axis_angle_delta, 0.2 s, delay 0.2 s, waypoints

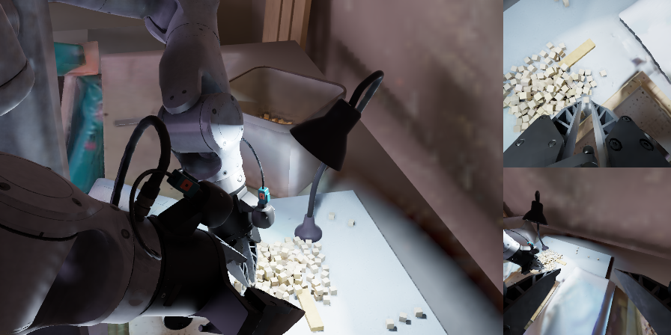R 251 -389 286, 75 34 -57, 40 -92 -1, 82. L 293 -98 35, 22 -20 -95, -65 -76 0, 14. Camera 151 -793 655, 18 84 -51, 98 -21 0

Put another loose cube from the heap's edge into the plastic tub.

left position: 0.3 -0.3 -1.8; rotation: 0.31 0.24 -0.92 0.6; gripper: 1.4
